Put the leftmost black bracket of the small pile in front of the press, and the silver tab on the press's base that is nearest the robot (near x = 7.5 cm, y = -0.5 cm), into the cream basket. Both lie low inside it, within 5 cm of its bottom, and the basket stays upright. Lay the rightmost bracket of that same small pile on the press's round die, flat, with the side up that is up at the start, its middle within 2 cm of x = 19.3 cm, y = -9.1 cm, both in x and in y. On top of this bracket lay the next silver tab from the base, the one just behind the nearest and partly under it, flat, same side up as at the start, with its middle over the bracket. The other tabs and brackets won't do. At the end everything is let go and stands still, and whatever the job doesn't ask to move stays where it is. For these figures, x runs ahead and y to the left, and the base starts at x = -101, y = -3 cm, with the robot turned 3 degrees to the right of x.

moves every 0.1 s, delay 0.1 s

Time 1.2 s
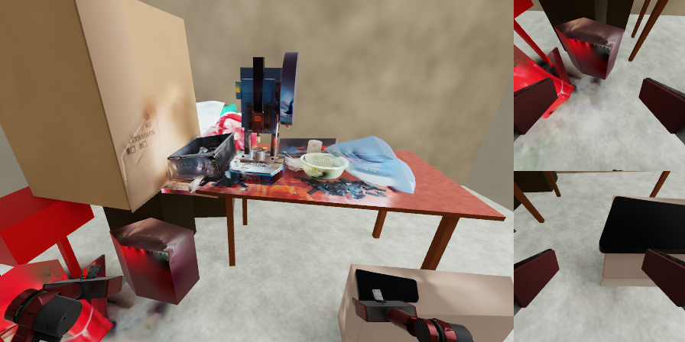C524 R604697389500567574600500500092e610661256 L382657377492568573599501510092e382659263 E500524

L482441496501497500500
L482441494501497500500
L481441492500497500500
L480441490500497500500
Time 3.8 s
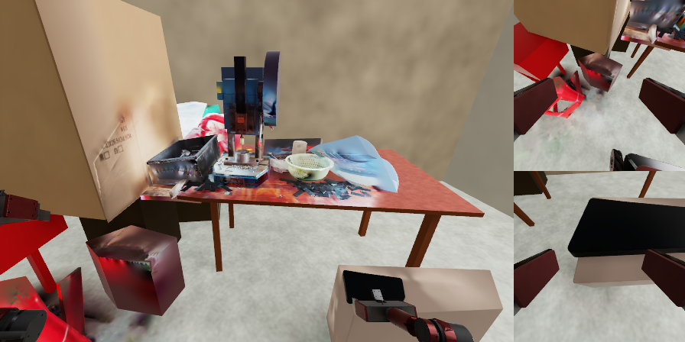C524 R607696390501567574600500499092e611659257 L359584366484566573597499522092e366613318 E500524

B518494479
B518494479
B518494480
B519494479
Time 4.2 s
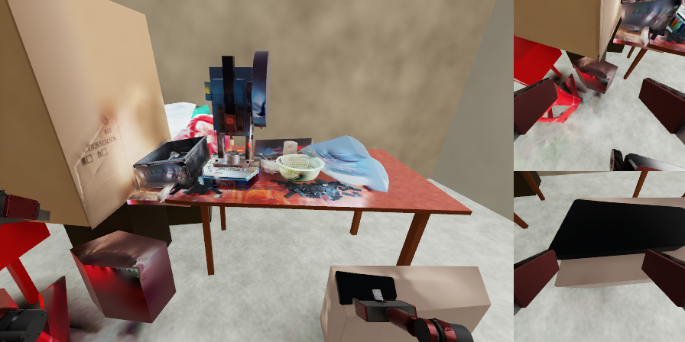C524 R604696389500567574600500501092e610660256 L357585361483566573597499524092e364614313 E500524

B519494479
B519494479
B519495479
B519495479
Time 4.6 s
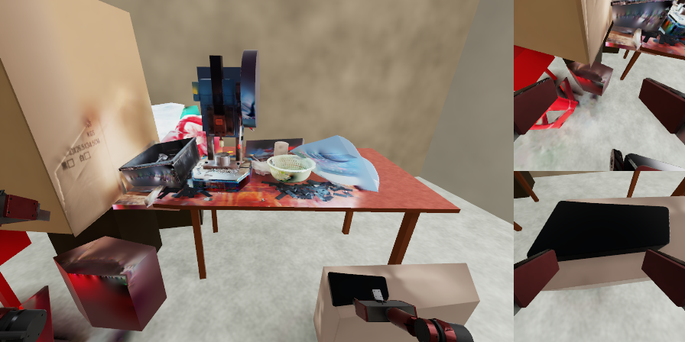C524 R602697390500567574600500500092e609661257 L355586362483566573597499524092e363615314 E500524

B519495480
B519494480
B519494479
B519494479
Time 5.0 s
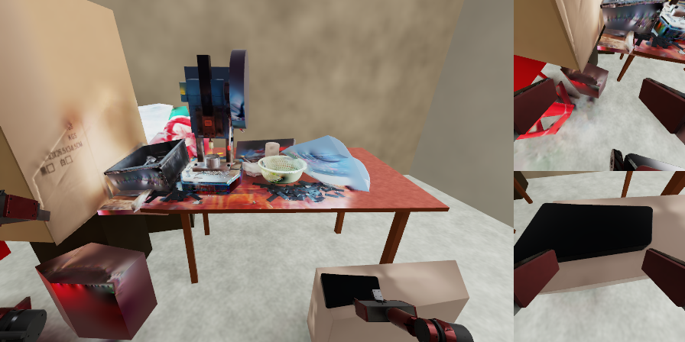C525 R605698389501567574600500500092e611661256 L358586363483566573597499523092e365615315 E500524

B519494479
B519494479
B519494479
B519494480
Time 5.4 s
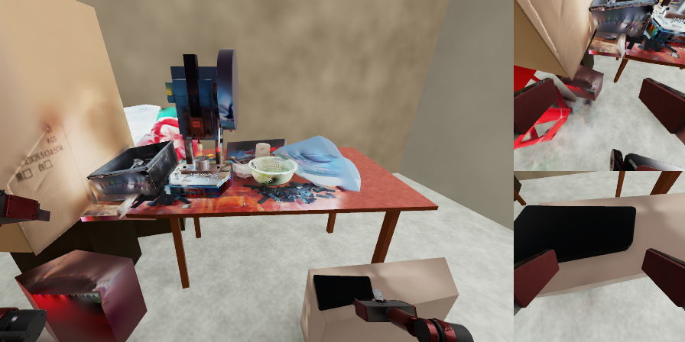C523 R607694392500567574600500500092e612658259 L359583365483566573597499523092e366612317 E500524

B518495480
B518495479
B518495479
B519494479
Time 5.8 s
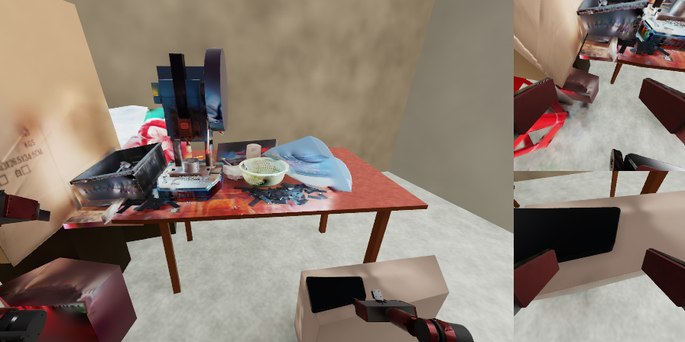C524 R606696390500567574600500501092e613660257 L359585361483566573597499524092e367614314 E500524

B519494479
B519494479
B519494480
B519494479
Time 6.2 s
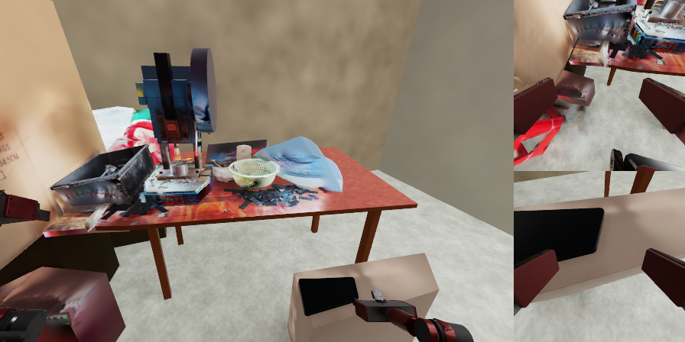C525 R606696391500567574600500500092e611660258 L358585364483566573597499523092e365614316 E500524

B519494479
B519495479
B519495479
B519495479
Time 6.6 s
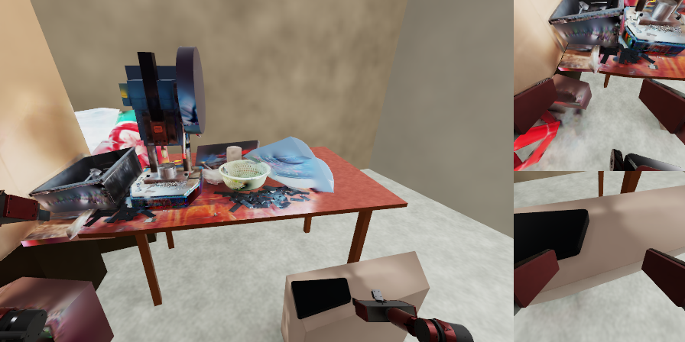C524 R606693394500567574600500501092e612657261 L359582366483566573597499524092e366610319 E500524

B519494479
B519494480
B519494479
B519495479
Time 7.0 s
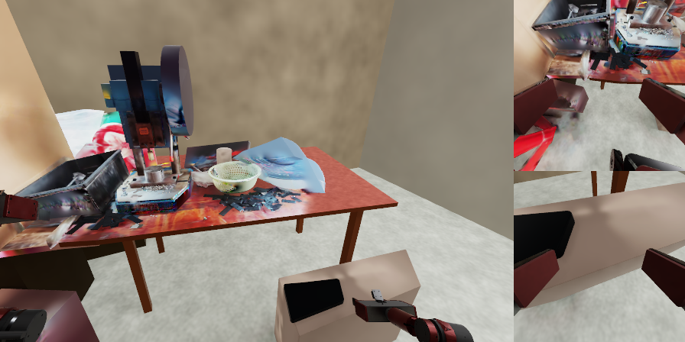C524 R605697390500567574600500500092e611661257 L358586364483566573597499523092e365614316 E500524

B519495479
B519495479
B519494479
B519494480
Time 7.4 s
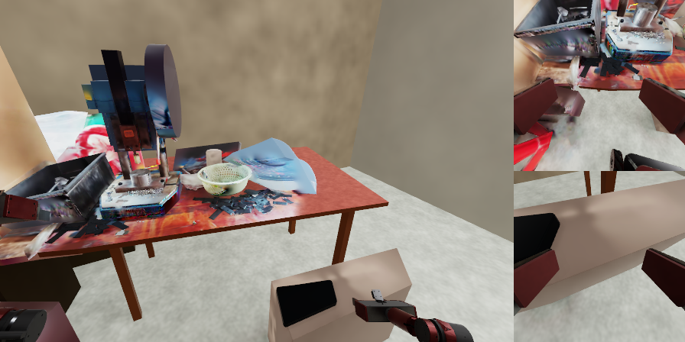C524 R605696393499567574600500501092e612660260 L358585363482566573597499524092e366614316 E500524

B519494479
B519495479
B519495479
B519495479
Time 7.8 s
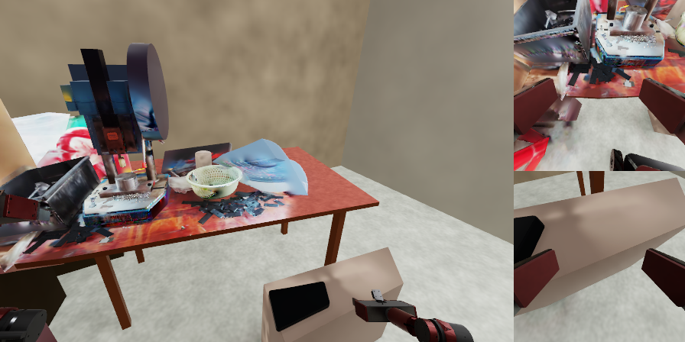C524 R606698391500567574600500500092e612662258 L359587364483566573597499523092e366615317 E500524

B519495479
B519494479
B519494480
B519494480
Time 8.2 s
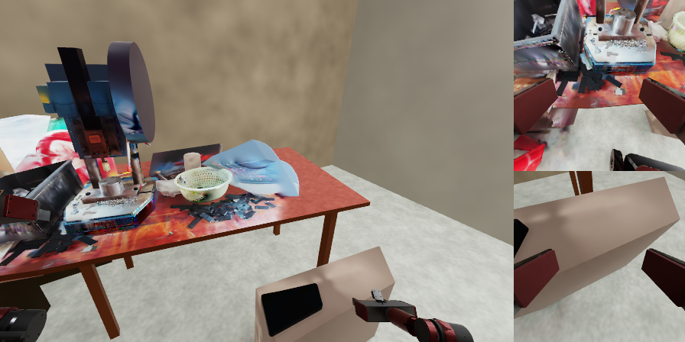C524 R606695389501567574600500499092e610659256 L359584365484566573597499522092e365613317 E500524

B519495479
B519495479
B519495479
B514496485
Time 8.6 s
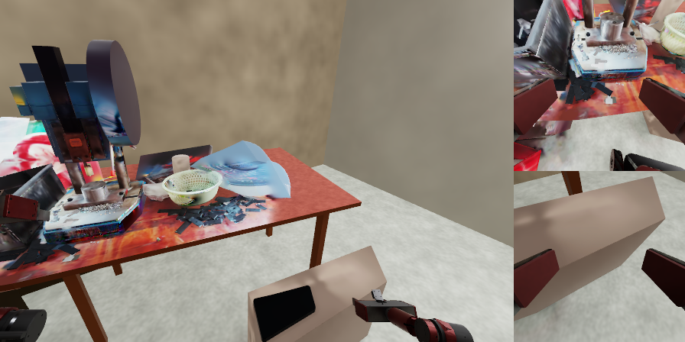C524 R608693390500567574600500500092e613657257 L360582363483566573597499523092e367610315 E500524

B509497490
B505499495
hold
hold
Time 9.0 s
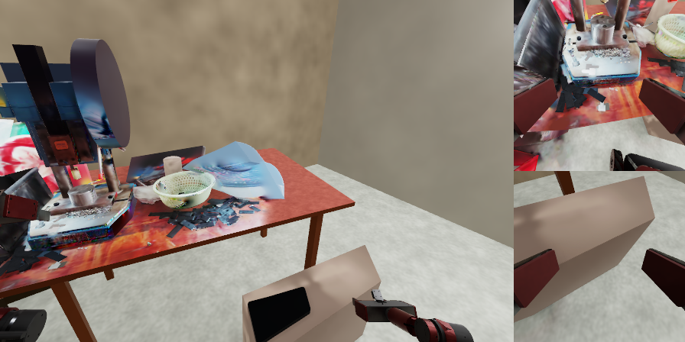C524 R607695393501567574600500500092e612659260 L359584367483566573597499523092e366613319 E500524

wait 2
L496506507499500500495
L491511514498500500495
L485520525496501499490
L480527534495502499490
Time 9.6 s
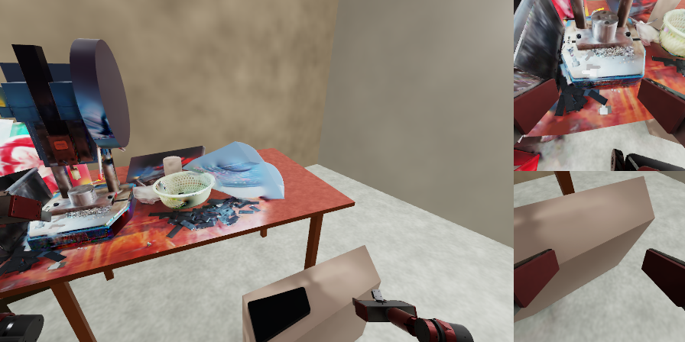C524 R607695393500567574600500500092e612659260 L357588371484568571597500522086e365615317 E500524

L478530537495502499490
L478530536495501499490
L483522527496501499490
L488515519497501499490
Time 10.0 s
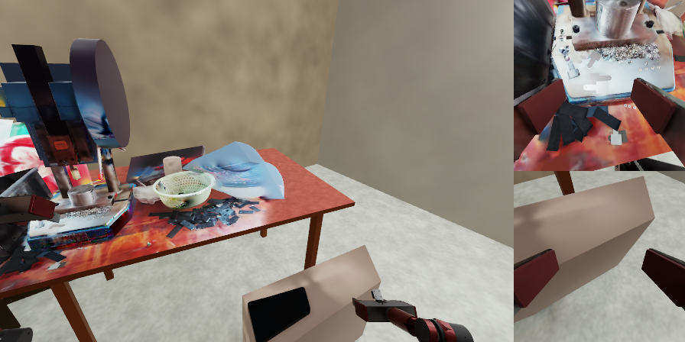C524 R607695393500567574600500500092e612659260 L348599386486574566598500520071e362619312 E500524

L494507510499500500490
L498502503500500500490
L500500500500500500493
hold
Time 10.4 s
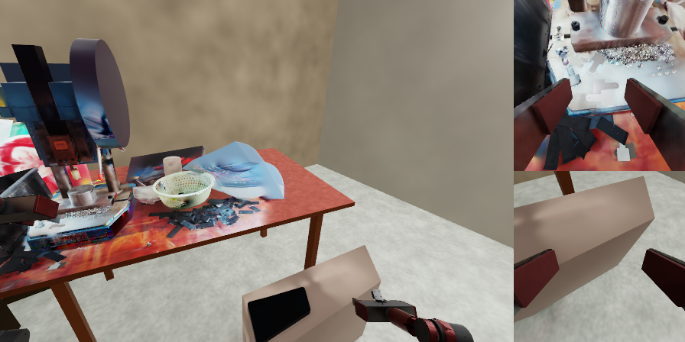C524 R607695393500567574600500500092e612659260 L346602390487575565598500520057e361619311 E500524

hold
hold
L500508501
L500515501
L501515500
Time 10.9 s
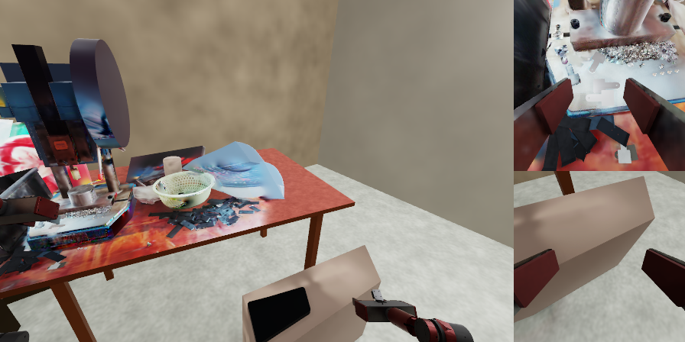C524 R607695393500567574600500500092e612659260 L346603390487575565598500520056e361620311 E500524

L501511500
L500509501
L499508500
L500505500500501500495
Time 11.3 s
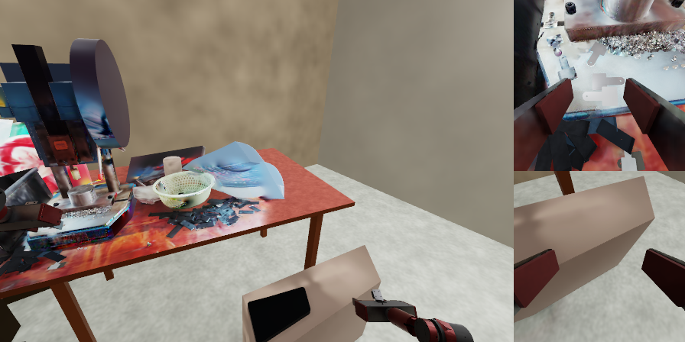C524 R607695393500567574600500500092e612659260 L346608390487575565598500520056e362624308 E500524

L500501500500501500495
L500500500500500500490
L500500500500500500490
L501500500500500500490
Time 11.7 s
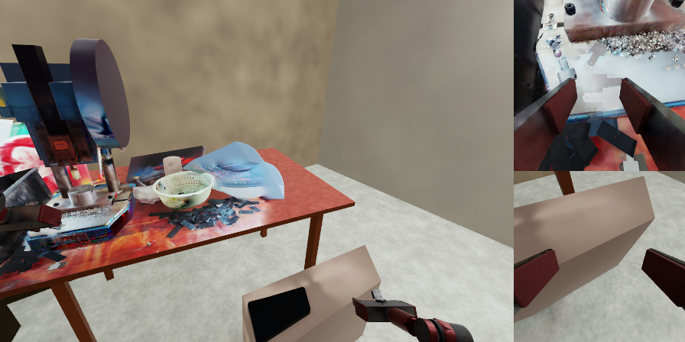C524 R607695393500567574600500500092e612659260 L346609391487574566598501519046e362624307 E500524

L500500500500500500490
L500500500500500500490
L500500500500500500491
L500500500500500500495
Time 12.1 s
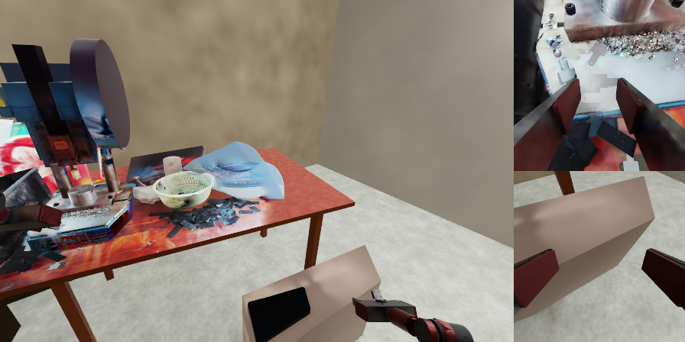C524 R607695393500567574600500500092e612659260 L346609391487574566598501519039e362624307 E500524

L500500500500500500495
L501493500500500500495
L501487499500500500505
L504482497500502500500
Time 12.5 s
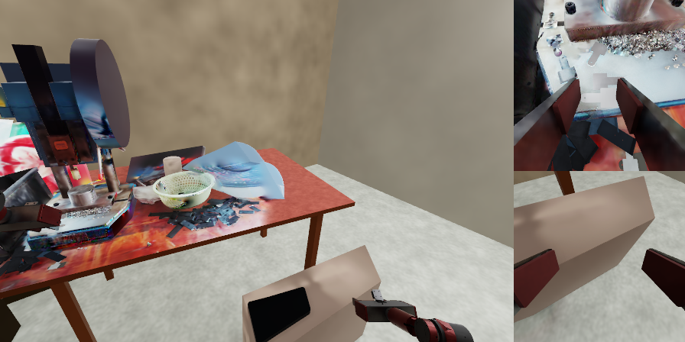C524 R607695393500567574600500500092e612659260 L346608390487574566598500519039e362624308 E500524

L509480495500503500500
L509481495500503500500
L508484496501503500500
L505491498
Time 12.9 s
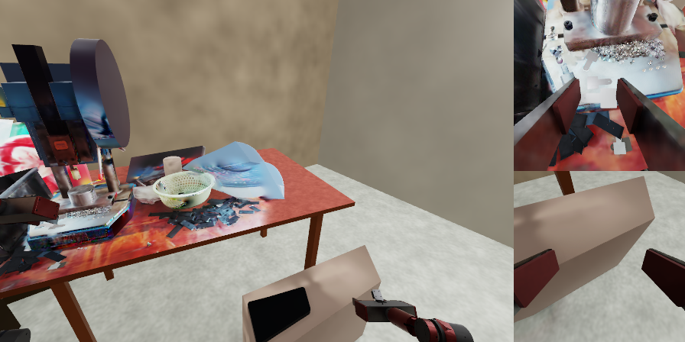C524 R607695393500567574600500500092e612659260 L349601388490574566599500515039e361619311 E500524

L502497499
hold
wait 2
L510497502500501500500
L521495504500502500500
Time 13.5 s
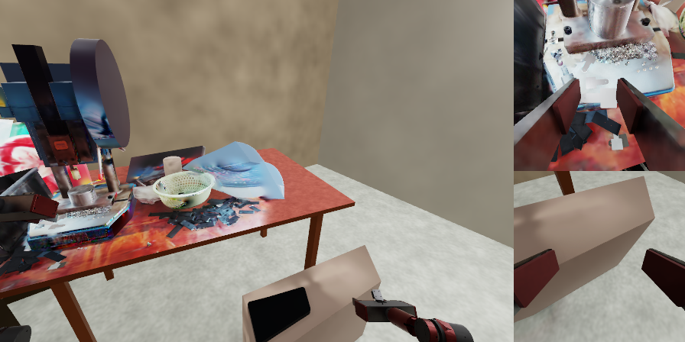C524 R607695393500567574600500500092e612659260 L351599388491574567599500514039e362618313 E500524

L537493507500504500500
L549491508499505500500
L557490511499505500500
L561490514500505500500
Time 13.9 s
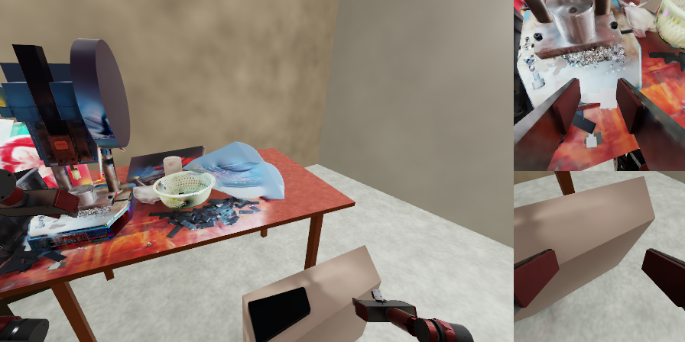C524 R607695393500567574600500500092e612659260 L364597390494575566600500509039e368616317 E500524

L562493517501506500500
L561496519501506500500
L560498522500506499500
L559498524500506500500
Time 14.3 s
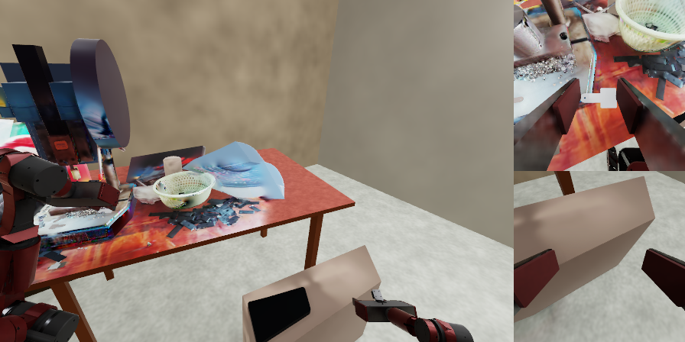C524 R607695393500567574600500500092e612659260 L389594396499575566600500502039e382614325 E500524

L556498530500505500500
L552499536499505500500
L544498544498504500500
L538497550498503500500
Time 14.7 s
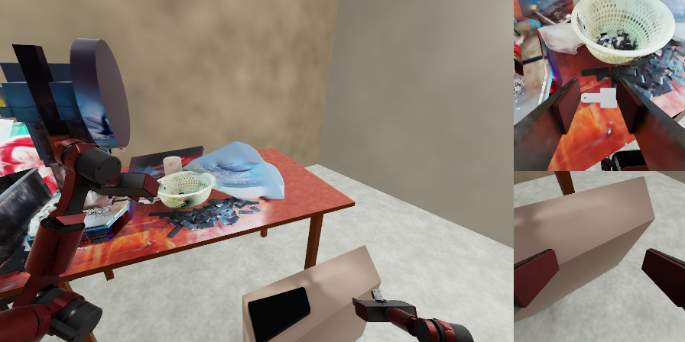C524 R607695393500567574600500500092e612659260 L415594412504576565600500493039e395607331 E500524

L532498554498503500500
L528500556498503500500
L520508551497502500500
L513515546495501500500
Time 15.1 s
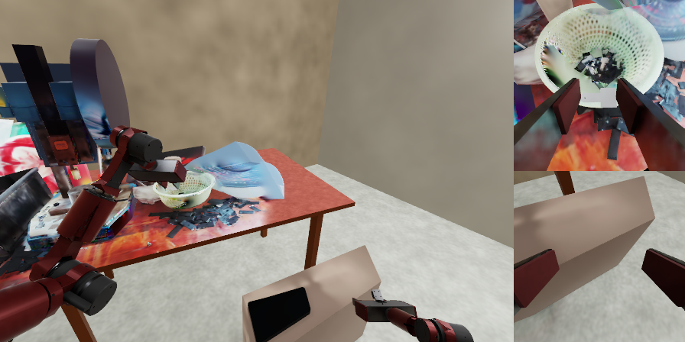C524 R607695393500567574600500500092e612659260 L428595434507578562599500490039e403593336 E500524

L505524540494500501500
L501529535493500501500
L499529526494500500500
L500523520496500500500
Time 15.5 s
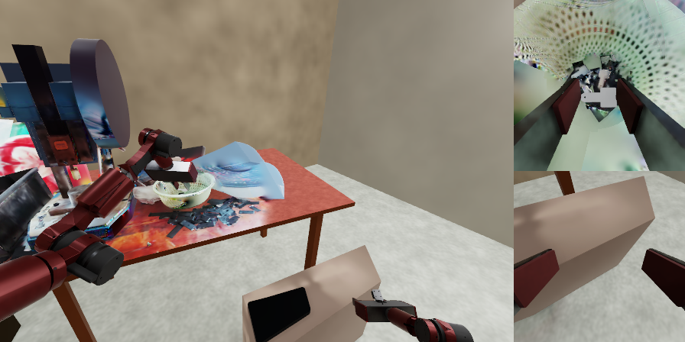C524 R607695393500567574600500500092e612659260 L430607450506584554599500489039e408578340 E500524

L500518512
L500515505
L500510502500500500516
L500504501500500500516
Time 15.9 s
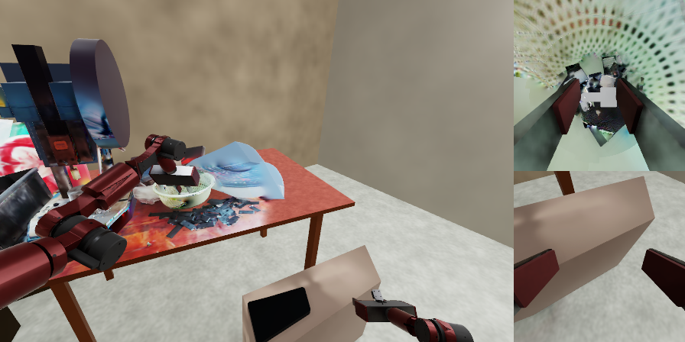C524 R607695393500567574600500500092e612659260 L430614455506585552599500489044e411571341 E500524

L501501500500500500505
hold
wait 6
L500492494501500500500
L501483488503500500500
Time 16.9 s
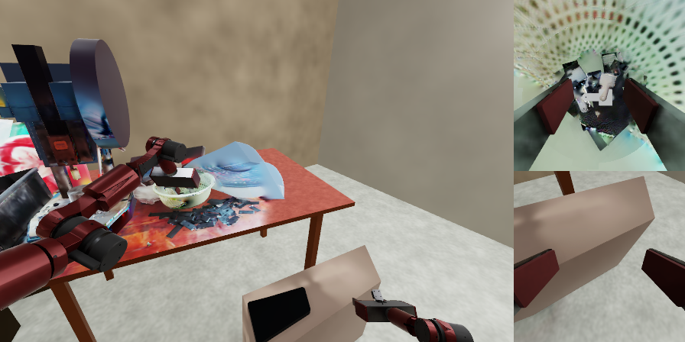C524 R607695393500567574600500500092e612659260 L431614455507585553599500488055e410573341 E500524

L501472478505500500500
L501464470506500499500
L496464460506499499500
L491468453506499500500
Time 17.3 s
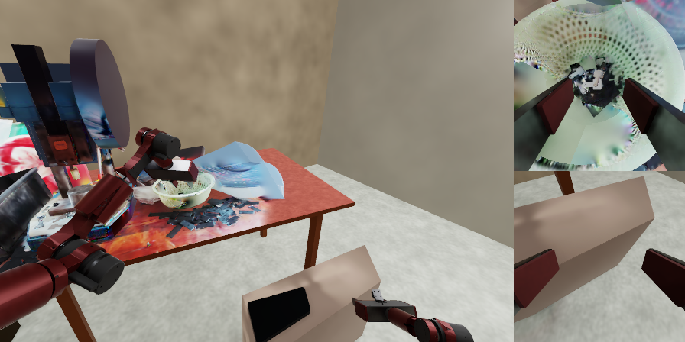C524 R607695393500567574600500500092e612659260 L432600444507580559599500488055e407586338 E500524

L483483447505499500500
L477493444503498500500
L471502445502497500500
L469503447502497500500
